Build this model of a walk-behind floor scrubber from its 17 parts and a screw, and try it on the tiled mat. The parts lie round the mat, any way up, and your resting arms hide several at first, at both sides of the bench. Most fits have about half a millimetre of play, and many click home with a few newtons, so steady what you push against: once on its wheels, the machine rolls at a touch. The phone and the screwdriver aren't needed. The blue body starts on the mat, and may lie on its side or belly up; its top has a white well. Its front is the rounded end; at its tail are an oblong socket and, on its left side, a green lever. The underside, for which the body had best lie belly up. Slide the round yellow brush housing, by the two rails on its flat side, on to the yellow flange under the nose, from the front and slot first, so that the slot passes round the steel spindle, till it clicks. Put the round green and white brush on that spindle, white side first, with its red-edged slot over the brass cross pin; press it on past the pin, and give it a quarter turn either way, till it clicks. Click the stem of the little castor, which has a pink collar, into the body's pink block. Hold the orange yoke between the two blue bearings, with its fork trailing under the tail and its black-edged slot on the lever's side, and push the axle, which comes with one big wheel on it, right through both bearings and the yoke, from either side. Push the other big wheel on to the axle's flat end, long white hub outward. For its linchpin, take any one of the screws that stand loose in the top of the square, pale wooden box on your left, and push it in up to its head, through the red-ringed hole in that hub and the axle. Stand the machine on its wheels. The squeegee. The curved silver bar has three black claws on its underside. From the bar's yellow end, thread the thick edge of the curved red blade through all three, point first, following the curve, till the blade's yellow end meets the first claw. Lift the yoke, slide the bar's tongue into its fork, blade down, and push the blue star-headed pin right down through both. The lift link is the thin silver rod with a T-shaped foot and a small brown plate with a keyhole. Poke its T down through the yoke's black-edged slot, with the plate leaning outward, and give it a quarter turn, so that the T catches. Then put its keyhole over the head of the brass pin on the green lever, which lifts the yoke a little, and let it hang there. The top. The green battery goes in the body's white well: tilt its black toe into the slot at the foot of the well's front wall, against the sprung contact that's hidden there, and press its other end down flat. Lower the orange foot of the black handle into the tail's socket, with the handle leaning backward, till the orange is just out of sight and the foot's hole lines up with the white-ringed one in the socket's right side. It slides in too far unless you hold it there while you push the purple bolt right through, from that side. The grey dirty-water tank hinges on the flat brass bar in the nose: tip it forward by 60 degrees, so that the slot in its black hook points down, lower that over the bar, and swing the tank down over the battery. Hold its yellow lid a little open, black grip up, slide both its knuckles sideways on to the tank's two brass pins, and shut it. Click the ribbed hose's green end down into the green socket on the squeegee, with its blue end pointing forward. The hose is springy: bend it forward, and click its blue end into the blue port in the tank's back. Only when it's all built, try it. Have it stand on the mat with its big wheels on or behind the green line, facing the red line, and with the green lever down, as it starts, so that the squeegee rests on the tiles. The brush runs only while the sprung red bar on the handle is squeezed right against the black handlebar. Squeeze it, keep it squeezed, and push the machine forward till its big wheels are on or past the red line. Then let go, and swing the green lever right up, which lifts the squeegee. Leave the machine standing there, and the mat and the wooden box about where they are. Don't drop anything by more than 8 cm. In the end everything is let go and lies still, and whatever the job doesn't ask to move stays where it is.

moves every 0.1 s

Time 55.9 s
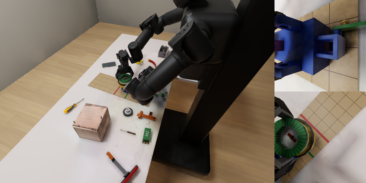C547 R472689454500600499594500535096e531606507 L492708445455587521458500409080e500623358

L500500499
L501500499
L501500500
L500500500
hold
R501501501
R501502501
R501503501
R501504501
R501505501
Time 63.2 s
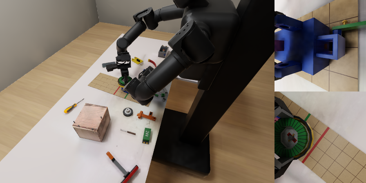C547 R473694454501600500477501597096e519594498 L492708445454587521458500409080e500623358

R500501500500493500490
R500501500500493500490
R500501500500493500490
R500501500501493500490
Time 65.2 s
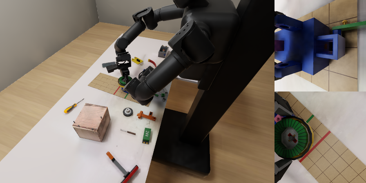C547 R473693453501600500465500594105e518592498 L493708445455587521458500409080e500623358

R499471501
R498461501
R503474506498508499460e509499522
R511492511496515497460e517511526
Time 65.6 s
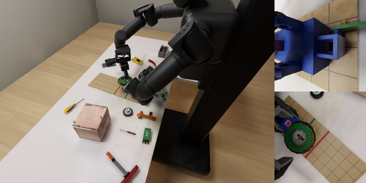C547 R474682455502600499472502596088e520590504 L493708445455587521458500409080e500623358

R518504514495519495460
R517502513495518496463
R517501513496518496476
R517501514496518496487
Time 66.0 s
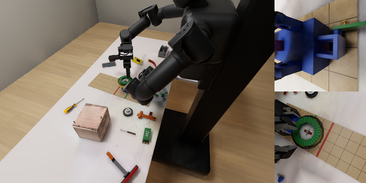C547 R480682460507599491499509600043e529594515 L493708445455587521458500409080e500623358

R517502513496518496500
R517502514496518496500
R518501512496517496500
R518501513496518495500
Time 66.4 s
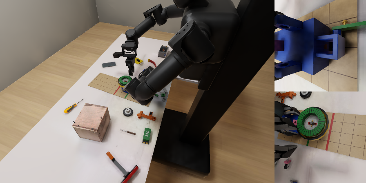C547 R487683465509598483526514595042e539596524 L493708445455587521458500409080e500623358

R518501513496518495500
R517501514496518496500
R517501513496518496500e530507516
R518501512496518496500e531507515
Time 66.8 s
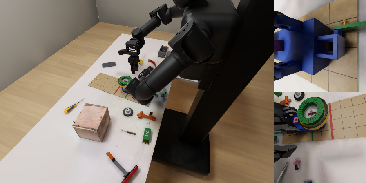C547 R493683471509596475552517584042e550597532 L493708445455587521458500409080e500623358

R518501511495518495500
R517501512495518495500
R517501514496518496500
R518501513496518496500
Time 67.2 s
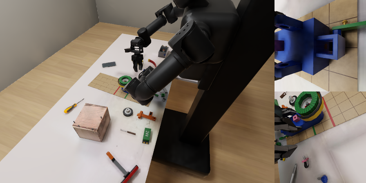C547 R499683476507594466573518566042e562598537 L493708445455587521458500409080e500623358

R518501513496518496500
R517501513496517496500e530501508
R517501513496517495500e531501506
R518501512496518495500
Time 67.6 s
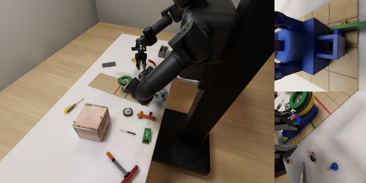C547 R506684481503591459589516543042e573597540 L493708445455587521458500409080e500623358

R518501513496518496500
R518501513496518496500
R517501514497518495500
R517501513497518495500e527496502
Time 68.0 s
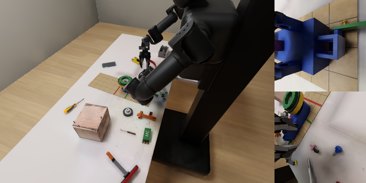C547 R512684487496589455598513517042e583594542 L493708445455587521458500409080e500623358

R517501513496518496500e537508496
R519502512496518495500
R521502513496518494500
R520502511495518495500
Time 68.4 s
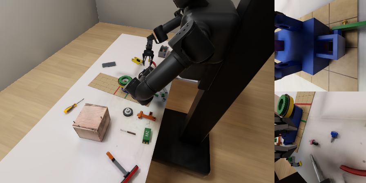C547 R518684492489587452599507490042e598598539 L492708445455587521458500409080e500623358

R519505511495519496500
R519507512495519495500
R514515508497513496500
R508521503498507498500
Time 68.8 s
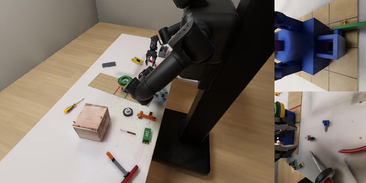C547 R523689496483585450595501469042e610604532 L492708445455587521458500409080e500623358

R505521502499504499500e510524478
R503512501e511524477
R500509498
R499509501
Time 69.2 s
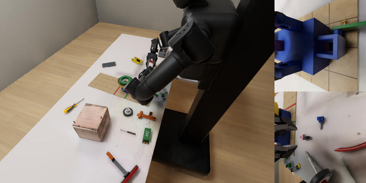C547 R524694497482585450594500466042e612611525 L492708445455587521458500409080e500623358

R500510500e503516484
R499509500e504519480
R499507499
R499506501
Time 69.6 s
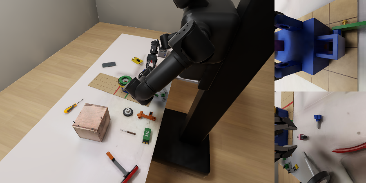C547 R524698497482585450594500466042e613616520 L492708445455587521458500409080e500623358

R499507501e500511487
R499507499e501513484
R499504499
hold
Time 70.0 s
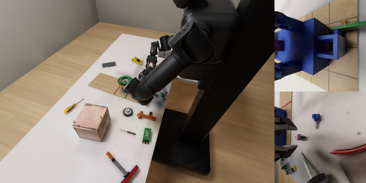C547 R524700497482585450594500466042e613620516 L492708445455587521458500409080e500623358

hold
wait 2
R498512493
R495524486500501500500
R495524483
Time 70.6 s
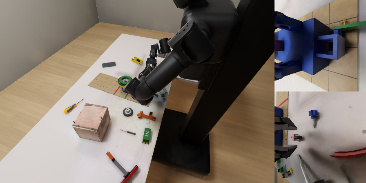C547 R523706494482585450594500465042e611622514 L492708445455587521458500409080e500623358

R495519487e493514485
R495516490e494512486
R496514490
R497507495
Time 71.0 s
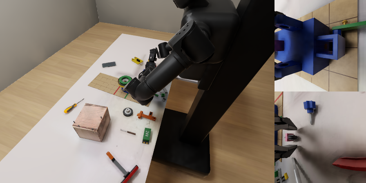C547 R522712490482585450594500465042e609626510 L492708445455587521458500409080e500623358

R499502498
R499500500500501500460
R500500500500501500460
R500500500500500500471
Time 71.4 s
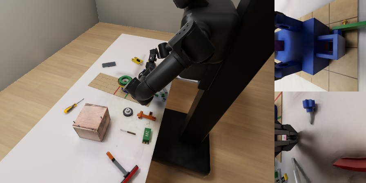C547 R522713490481585450594500465015e608627509 L492708445455587521458500409080e500623358

R499499499500500500486
R499499499500500500486
R499499499500500500486
R499493499
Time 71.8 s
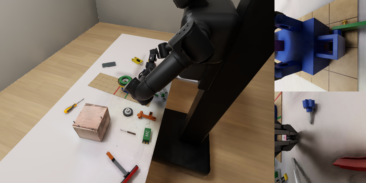C547 R522712490482585450593499464015e609626509 L492708445455587521458500409080e500623358

R499487499
R500475500
R500464501
R499476501
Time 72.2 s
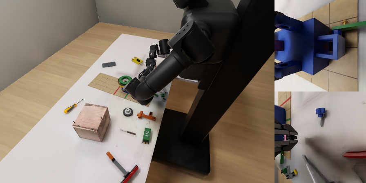C547 R521702490482585450593499464015e612625511 L492708445455587521458500409080e500623358

R500492500
hold
hold
hold
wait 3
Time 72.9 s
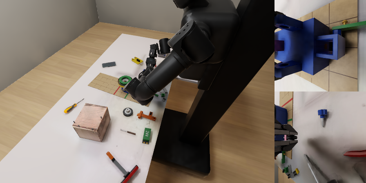C547 R522701489482585450594500465015e612624511 L492708445455587521458500409080e500623358

L500500500500500500520
L500500500500500500520
L501500500500500500517
L501500500500500500505
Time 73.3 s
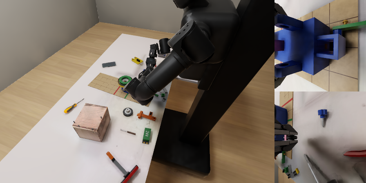C547 R522701489482585450594500465015e612624511 L492708445454587521458500409099e500623358

hold
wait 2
L505493498
L509485496
L513476495
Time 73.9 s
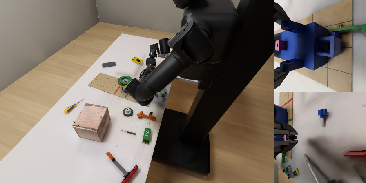C547 R522701489482585450594500465015e612624511 L495704443455587520459499409099e500623356

L514470494
L514470495
R496498495505495505490 L502481498507504496500
R493496491510490510490 L490490500513508492500
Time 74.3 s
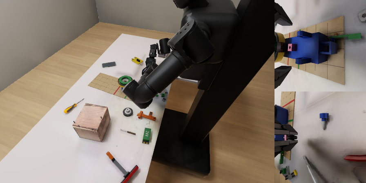C547 R520701489479586454595507469015e613623511 L499695442460587529454508411099e498619349

R494495486511488511490 L482493496513508493500
R495495486511489511490 L483492498513508493500
R495495485510489511490 L484493498513508492500
R495495485510488511490 L483493498513508492500
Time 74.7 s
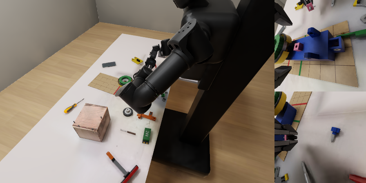C547 R517698484470589465595527487015e615622512 L494692442476583551446532422099e495611337

R494495486511488511490 L482494497513508493500
R494495486511489510490 L482494497513507493500
R495495486511489510490e503501496 L482494496513507492500
R494495486510488511490 L482494497513508492500
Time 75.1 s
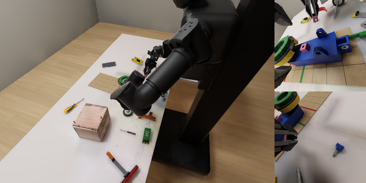C547 R514696480460588475590543509015e615621513 L488689442494571570442554439099e495606331

R494496484510489511490 L481494496513507493500
R495496486511489510490 L482494497513507493500
R495495485510489510490 L483495497513508492500
R493495486511488511490 L482495498513508492500
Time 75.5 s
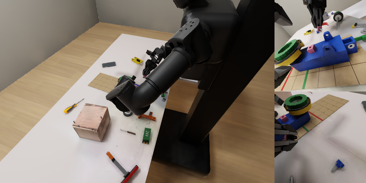C547 R511694475450585483579553531015e616621512 L483686442511555583444573460099e493604332

R493495486511488511490 L482495498513507493500
R494495486510489511490 L483495498513507493500
R494495486511489511490 L489498498507504496500
R494495486511489510490 L494501499
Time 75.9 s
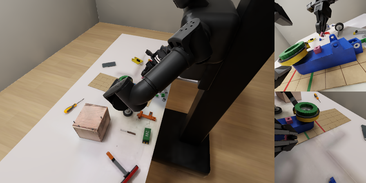C547 R508691470438578487562558552015e616621512 L478685441521541589448581475099e491605336

R493495486511489510490
R493496487511489511490
R493496486511489511490
R494497487511489510490
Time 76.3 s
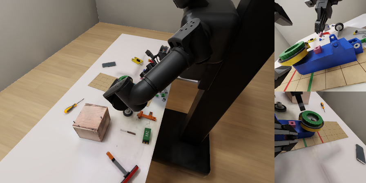C547 R504689465428568489543557570015e615622512 L478685441522541589448581475099e491605336

R493496486510489510490
R493496487511489511490
R493496487511489511490e499505494
R493497487511489510490e498505494
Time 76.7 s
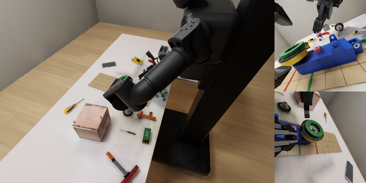C547 R501686460419557486520549585015e613624511 L478685441522541588448582475099e491605336

R493497488511490510490
R493496487511489511490
R493496487511489511490
R493496487511490511490
